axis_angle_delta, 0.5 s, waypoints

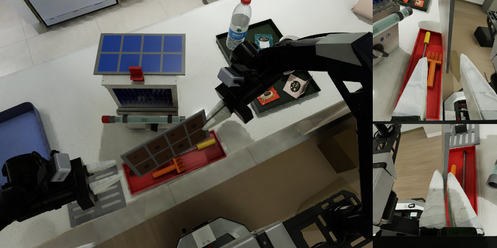R 349 -87 190, -16 94 -29, 96 8 -27, 4. L 337 157 184, 0 -98 -18, -96 -4 27, 33. Camera 174 48 717, 34 -16 -93, -42 -91 0

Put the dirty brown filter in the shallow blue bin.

right position: 0.0 0.1 0.1; rotation: 0.21 -0.07 -0.97 0.7; gripper: 0.0
left position: -1.0 -2.2 0.3; rotation: 0.57 0.22 0.79 3.0; gripper: 3.4
